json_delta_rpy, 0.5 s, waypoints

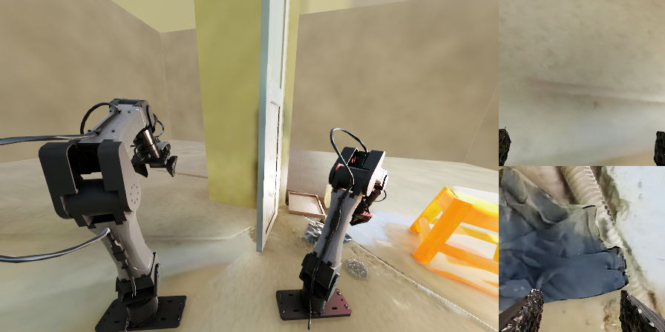R 257 -499 91, 29 12 -95, -9 -98 -16, 52. L 266 279 309, 47 2 -88, 4 -100 0, 94. Camera -307 -8 511, 96 -8 -28, -7 -100 4

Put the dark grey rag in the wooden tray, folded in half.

{"right": {"position": {"x": 1.8, "y": -31.1, "z": -27.9}, "rotation": {"roll": 2.8, "pitch": -0.4, "yaw": 0.7}, "grip": 0.55}}
